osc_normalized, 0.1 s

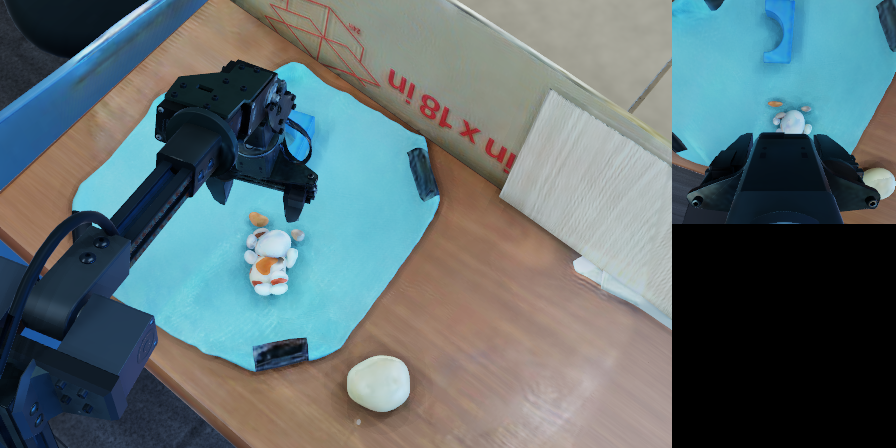R 293 109 96, -2 0 -100, 43 -90 -1, 56. Camera 50 -192 847, 32 28 -90, 66 -75 0

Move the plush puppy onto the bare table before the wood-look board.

[-0.032, -0.017, -0.024, 0.007, -0.001, 0.008, -1.00]
